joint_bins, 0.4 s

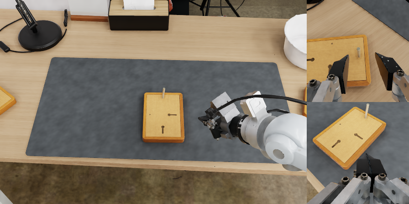R joints 32 35 -77 106 94 -22 10, 591 -97 102, 58 49 -65, 65 -76 0, 0. L joints -25 -22 72 -48 -64 10 54, 644 530 95, 62 -41 -67, -59 -81 -6, 40. Camera 78 17 841, 61 2 -79, 3 -100 0

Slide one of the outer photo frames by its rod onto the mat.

128 128 128 128 128 128 128 0 146 104 128 157 118 115 125 74
